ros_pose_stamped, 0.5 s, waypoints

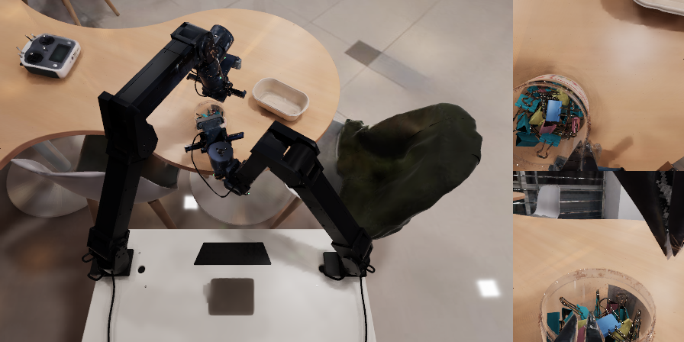R 399 89 77, 95 30 -4, 30 -96 -1, 6. L 437 50 133, 18 -15 -97, -45 -89 5, 0. Camera -186 -33 826, 49 -2 -87, 0 -100 3
right_pose: {position: {x: 0.3989, y: 0.0895, z: 0.0770}, orientation: {x: -0.712, y: -0.106, z: -0.686, w: 0.106}}
right_gripper: {position: 0.0065}
left_pose: {position: {x: 0.4371, y: 0.0498, z: 0.1326}, orientation: {x: 0.966, y: -0.229, z: 0.107, w: 0.051}}
left_gripper: {position: 0.0000}

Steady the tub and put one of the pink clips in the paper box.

right_pose: {position: {x: 0.3985, y: 0.0889, z: 0.0675}, orientation: {x: -0.722, y: -0.113, z: -0.676, w: 0.097}}
right_gripper: {position: 0.0066}
left_pose: {position: {x: 0.4371, y: 0.0378, z: 0.1366}, orientation: {x: 0.967, y: -0.213, z: 0.136, w: 0.028}}
